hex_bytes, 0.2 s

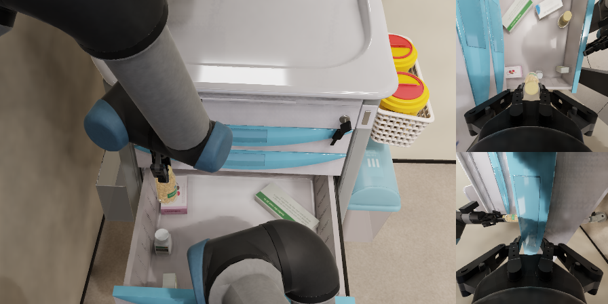R -36 1000 454, -47 -1 88, 0 100 1, 40. L -122 836 682, -1 100 0, -4 0 -100, 30. Camera 703, 1 75 66, 100 -1 0

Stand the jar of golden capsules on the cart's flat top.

87C8018D5800800800FD88F5835568800800800FEF
